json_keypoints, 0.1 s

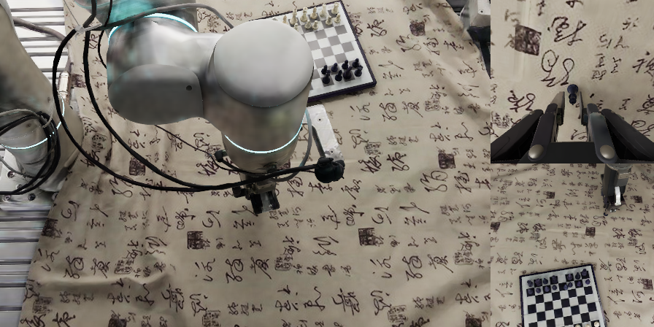R 371 -99 36, 0 0 -100, 24 -97 0, 17. Camera 357 -353 836, -1 37 -93, 100 -1 -1
{"arm": {"points": [371.0, -99.4, 156.3, 366.3, -81.1, 36.3, 375.3, -117.1, 36.2]}}

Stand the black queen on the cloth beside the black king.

{"arm": {"points": [374.2, -100.6, 163.0, 368.7, -78.2, 43.1, 379.8, -122.2, 42.9]}}
